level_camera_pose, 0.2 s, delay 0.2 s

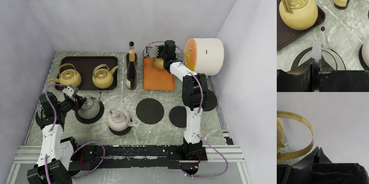R 203 741 810, -13 30 94, -5 -95 30, 0. L -266 779 426, 57 28 77, 81 -3 -59, 5. Camera 925, 3 85 52, 100 -3 0
R551685453487530594495405530000 L433695357557528577581497441005

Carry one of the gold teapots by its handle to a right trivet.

R551687451487542590493409541046 L433694357557526577581499441049
